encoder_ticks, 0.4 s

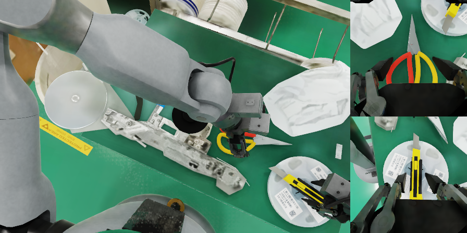R joints -65 -47 -3 125 64 8 -38, 280 -307 30, 11 41 -91, 97 -25 0, 49. L joints 122 77 -83 -112 -110 23 -2, 367 -132 9, 8 -50 -86, -98 -18 1, 96. Camera 125 -8 780, 28 11 -95, 35 -94 0
1312,1513,2014,3466,2778,2138,1621,49,3438,2925,1108,779,792,2305,2027,96

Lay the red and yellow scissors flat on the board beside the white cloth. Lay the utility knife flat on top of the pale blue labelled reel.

1311,1513,2015,3466,2778,2139,1621,50,3438,2925,1109,779,799,2302,2027,98
